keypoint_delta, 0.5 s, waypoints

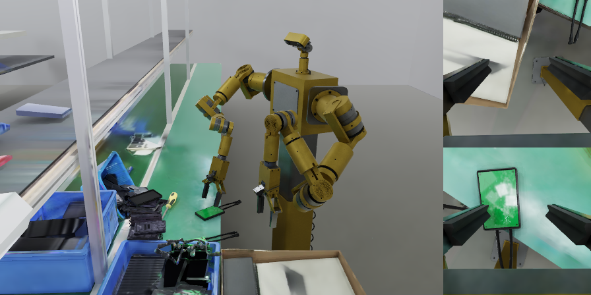R -59 900 1689, -26 95 -19, -56 2 83, 91. L 162 750 1271, -2 100 2, -34 -2 94, 91. Camera 934, 0 34 94, 100 0 0

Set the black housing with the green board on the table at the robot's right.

R530494465490494490478490482 L500500500
